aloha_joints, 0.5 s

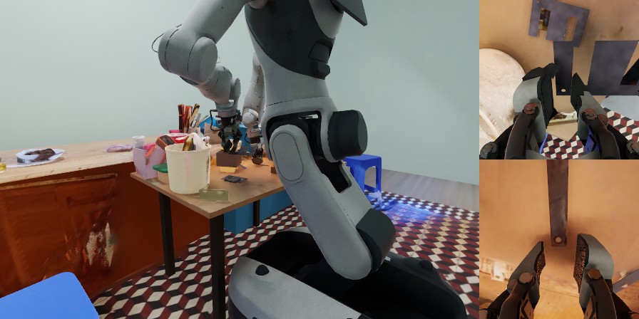R joints -8 -92 -95 -58 -102 5 -26, 317 -254 16, -21 -7 -98, -30 95 0, 30. L joints 84 -48 -35 -122 71 -4 -63, 186 97 161, 15 -28 -95, -90 -44 -1, 13. Camera -515 811 352, 66 -71 -23, -74 -68 0
[1.471, -0.836, -0.610, -2.123, 1.239, -0.063, -1.107, 0.11, -0.135, -1.599, -1.650, -1.016, -1.786, 0.081, -0.458, 0.25]

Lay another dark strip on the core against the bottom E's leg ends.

[1.471, -0.836, -0.610, -2.123, 1.239, -0.063, -1.107, 0.00, -0.156, -1.594, -1.651, -0.990, -1.785, 0.083, -0.463, 0.26]
